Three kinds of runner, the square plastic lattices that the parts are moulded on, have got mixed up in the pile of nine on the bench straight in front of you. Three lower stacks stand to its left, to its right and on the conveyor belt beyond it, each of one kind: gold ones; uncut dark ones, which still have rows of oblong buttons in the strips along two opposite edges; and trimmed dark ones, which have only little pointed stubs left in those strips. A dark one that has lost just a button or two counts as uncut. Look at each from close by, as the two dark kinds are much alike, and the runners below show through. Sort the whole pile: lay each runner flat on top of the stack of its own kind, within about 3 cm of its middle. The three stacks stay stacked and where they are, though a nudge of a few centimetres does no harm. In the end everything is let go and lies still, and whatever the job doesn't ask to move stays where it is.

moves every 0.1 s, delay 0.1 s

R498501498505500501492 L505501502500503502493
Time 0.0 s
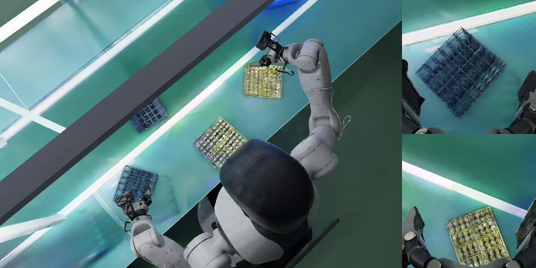C580 R559777387429562534543500590121e633781303 L427802239464559572590501544121e514787153

R496502497509501502492 L509501504499506505493
R494505493514501502487e508511474 L515503506499509508488
R492505492517500502491e506514468 L519503508499511509491
R493508488517499501487 L522504509499512509487
R492506488518499502491 L522503509500513510491
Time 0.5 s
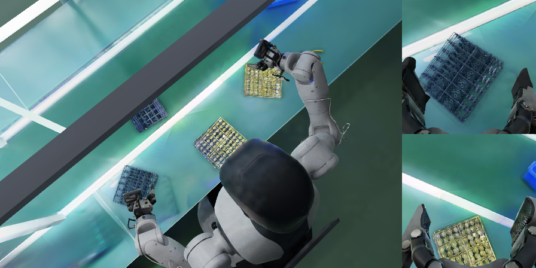C580 R556778385428548549544477587104e633786293 L433803242468555577595516528104e517785150

R492505488518498502487 L521504509500513510488e500483476
R492504487517497502491 L521505508499512510492e494480470
R493504486516495501486e508503472 L523506507498513510488
R493504486516494500491e517496476 L522505508499513509491
R493507485516493498487 L521504508500513510487e487481476
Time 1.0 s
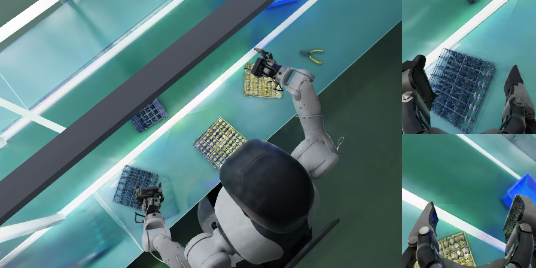C580 R552778380423528557539449577085e632791279 L443804247476550583594534507085e517778141

R492506483516492499491 L521504508500513510491e481477473
R491507482515490499487e521488488 L523508506499514509488
R492507483515490499491e524485494 L521506507500513509492
R492509482515489497487 L520505507500513510488
R492509482514489497491 L520504507500513510491e480485487
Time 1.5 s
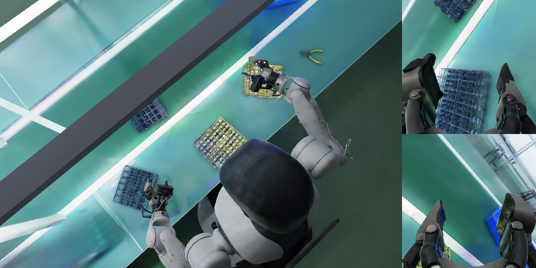C580 R547779371413511548525425562064e641786273 L454805252488544589583554485065e509770133

R492509482514489497487 L519505507500513509487e478486488
R492510481513488497491 L520506507500514509491
R492511480513487496487 L519505507501514509488
R493511481513487496491 L519504507501514509492
R493511480512487496487 L519504507501513510488
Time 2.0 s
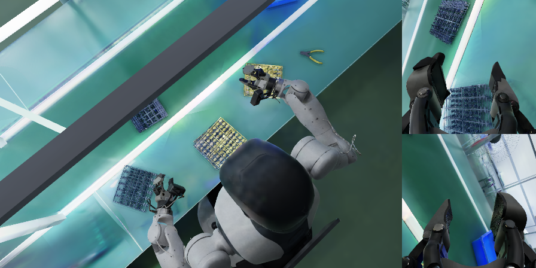C580 R543781362405505532511412546048e646781275 L463806255501542591569566469048e500766129

R493511480512486496491 L518503508501513510491
R493512480512485496487 L519504507501514509487
R494513480511486495491 L518503507501514509491
R495513480511486495490 L518503507501513509491
R495512479511485495494 L517502508502513510495
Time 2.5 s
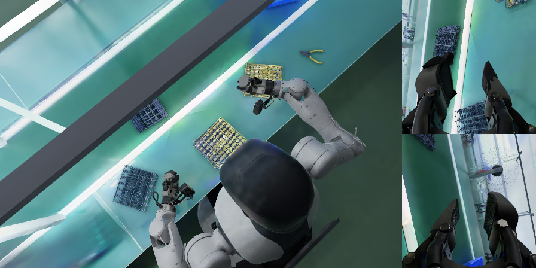C580 R540787351401507508495404527030e650776282 L472807259515541590547577457030e490764130

R496514479510484494500 L518503508501514510500
R496513479510484494500 L518503507501514509500
R497514480510484494500 L517502508502514509500
R498514480510484494500 L517503507501514509500
R500515481509484493500 L518503508501514509500
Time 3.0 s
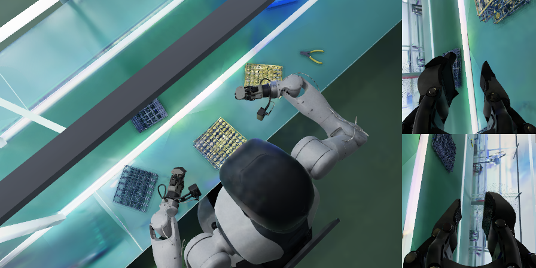C580 R538794340403518482481402506027e651771292 L481809263529543586521584451028e480763133

R500515481508484493500e500483524 L518502508501514509500
R501515481508484493500e499483525 L517502508501514509500
R503516480507483492500 L517502508501515509500
R504516481507483492500 L517503507501515509500
R505515483507483492500 L517502508502514509500
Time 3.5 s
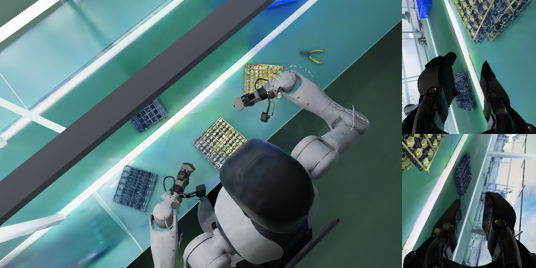C580 R540803328417535456469406484027e649764303 L491810267544547576492587451028e470765140

R506515483506483492500 L518502508501514508500
R506514485506485493500 L516502507501513507500
R503508491504491495500e495490513 L510501506501508505500
R502506493504493496500e496490512 L508501505501507504500
R504507492504492496500 L509501504501507504500
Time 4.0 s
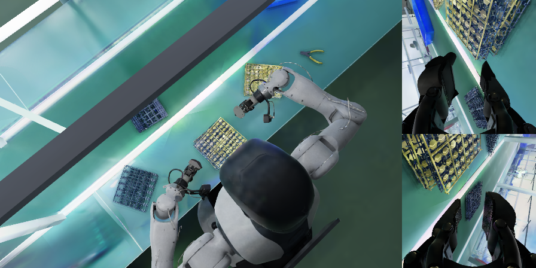C580 R542808321432547444464412470027e646761310 L498811269552551568474586455028e465768147

R503507492503492497500 L507500504501506504500
R502505494503493497500 L507501503500505503500e489497509
R501504496502495498500e497493508 L505501502500504502500e488496508
R501503496502496499500e498490508 L503501501500504502500
R503504497502496498500 L503501502500503502500
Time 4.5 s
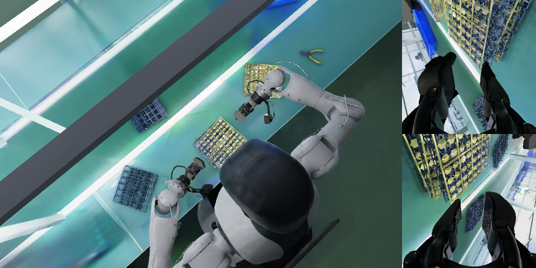C580 R543811318439551439464414463027e645760312 L501811270555553564467585458028e462768150

R502503497502496498500 L503501502500503502500
R501503496502496498500 L504501502500503501500
R500503496502497499500 L503501502500503501500e491495505
R500501497e500494504 L501500501e492494503
Re500493504
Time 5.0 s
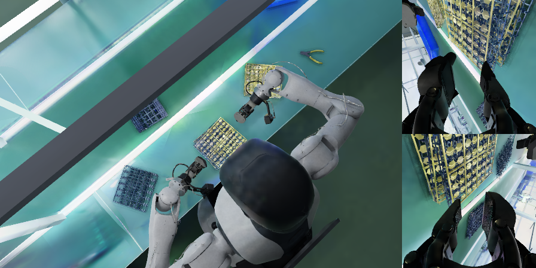C580 R544812317444554438464416459027e644759314 L502811271557554562463584460028e460768153

hold
hold
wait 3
R501508501496500503500 L504510502501500499500
R503516501492501507500 L507519505502500498500
R504524501489502508500 L510527507502500498500
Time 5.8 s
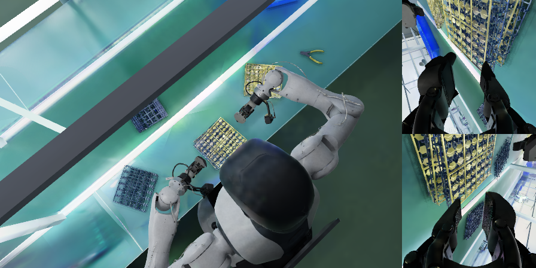C580 R544814317441549436469413462027e642761314 L503815272557553563464585462028e460769154

R505526500488501509500 L511530508502501497500e503511512
R504527500487501509500e483522499 L513521511e499509515
R502526502487502510500e479520501 L513512514
R498521497492501506500 L514502515
R490516491495501504500 L513501514
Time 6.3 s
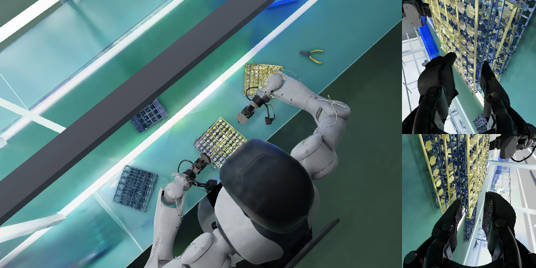C580 R546826317434526429483403481027e636770313 L509824278559550563466586463028e461774160

R492507493497500502500 L512499515e495503515
R497503497e497495507 L513499515e492502517
Re500490510 L512500513
R503502501 L511500512
R502502501500500500490 L505497506
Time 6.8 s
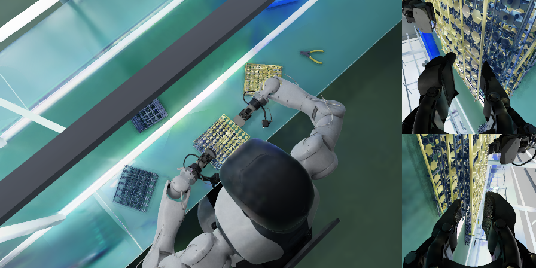C580 R544828315434523428485403483027e634771314 L515824284559550563466586463028e460777167

R501502500500500500491 L499495500e490492501
R500502499500500500476e500494505 L497496498e490491500
R500502499500500500480e500494505 L498499499
R501501500500500499490
R501501501500500499493
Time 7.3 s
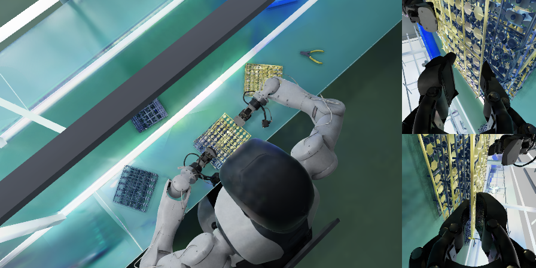C580 R544828315434522429485403483007e633770315 L515823284559550563466586463028e459775168

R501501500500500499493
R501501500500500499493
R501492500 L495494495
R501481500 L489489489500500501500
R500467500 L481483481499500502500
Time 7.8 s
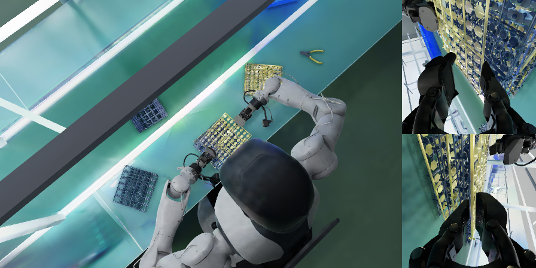C580 R544825315434523429484403483007e635767315 L513820282559550563465586464028e457772165

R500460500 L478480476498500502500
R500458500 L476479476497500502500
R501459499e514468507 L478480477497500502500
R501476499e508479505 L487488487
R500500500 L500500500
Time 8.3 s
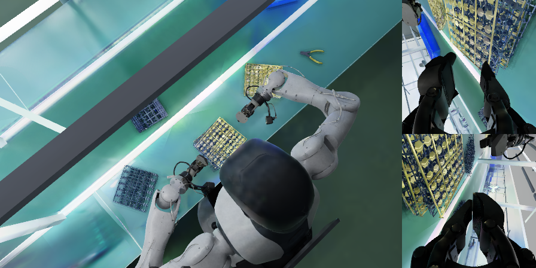C580 R544807315434523429484403483000e641757317 L503811272557554562463584461028e452762157

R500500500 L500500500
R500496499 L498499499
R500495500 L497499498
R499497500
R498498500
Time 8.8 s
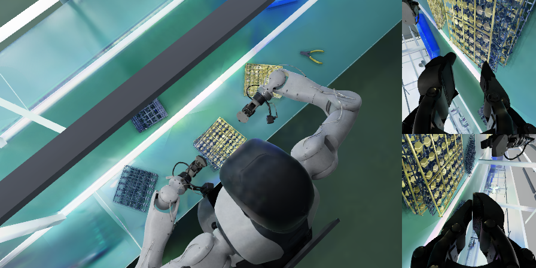C580 R545808315434524429484403483000e641757318 L503811272557554561463584461028e452762157

R498498500
R499498500
R499513502500499501514 L504513501501499499500
R500528504500498501510 L508525503503498498500
R499537505500498500520 L512531504502497498500
R499537505500499501513 L513528506501497498500
R498529504500499501509 L511521506
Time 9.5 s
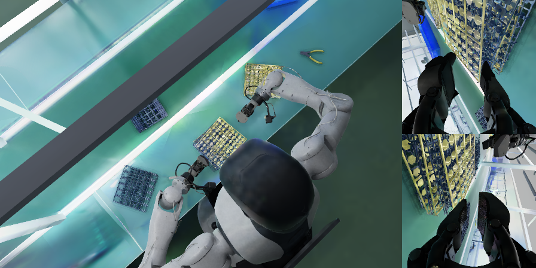C580 R545820318436523427486403482020e636763318 L506820274557550565466586463028e455766158

R494522497499499500506 L511511509
R489517491500499500505e487505505 L513504515
R492511492e492499506 L515500519
R498504497 L514500519
L513500517e499508518
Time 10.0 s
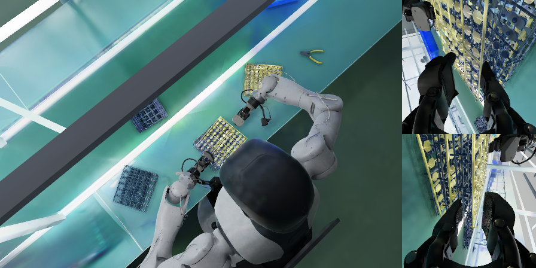C580 R543827316437523426486403482026e630768319 L514823282557550566467587462028e458773164

L512500516e498506517
R501501501500500500492 L505498507
R501502500500500500492e498495505 L499496500
R500501500500500500476e498495505 L497498498
R501501500500500500480
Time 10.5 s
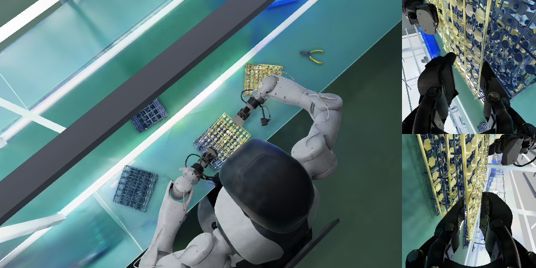C580 R543828315437523426486403482009e630767319 L515823284557550566467587463028e458775167

R500500501500500500491
R501501500500500500493
R501501500500500500493
R500501500500500500493
R500491500 L494494494
R500481499 L488489489499500501500
R500467500 L481483482498502502500e484475486
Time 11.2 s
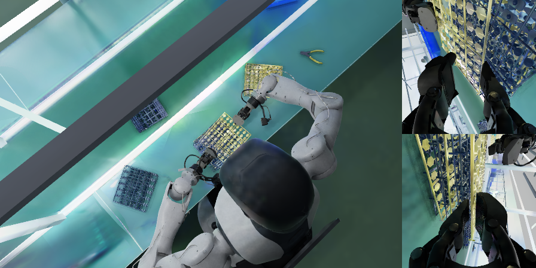C580 R543824315437523426485403482007e632764320 L513820282556551565466586462028e456771164

R500459501 L478478478498503502500e482468482
R500457502 L475477478499502502500
R500457502 L476478478499502502500
R500473501 L485488487
R500489501 L495496496
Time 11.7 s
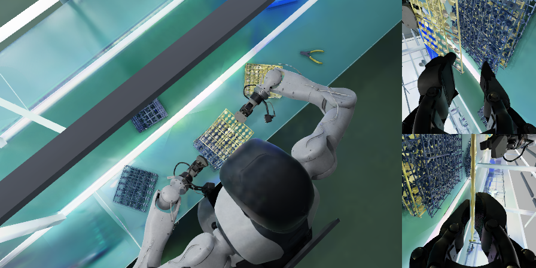C580 R543807316437523426486403482006e638755321 L502811272557554562463584460028e450759157

R499498500
R499498500
R499498500
R499498500
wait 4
R510500511500506500495
R520501522500512500495
R523504520500510499495
